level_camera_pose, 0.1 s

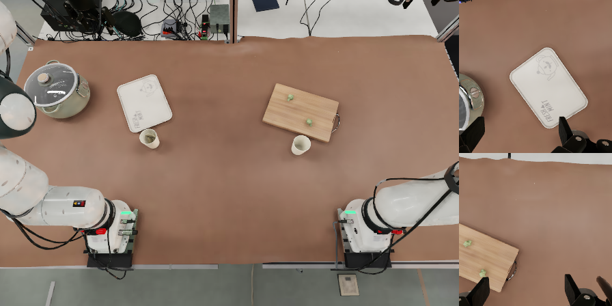R 607 540 707, 3 100 9, 100 -4 8, 89. L -484 640 717, -6 100 4, 98 7 -20, 89. Camera 1037, -1 94 35, 100 1 0
R652635427503600509600496508089 L379660429494600504598507480089

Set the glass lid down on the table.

L376661429495600505597506479070
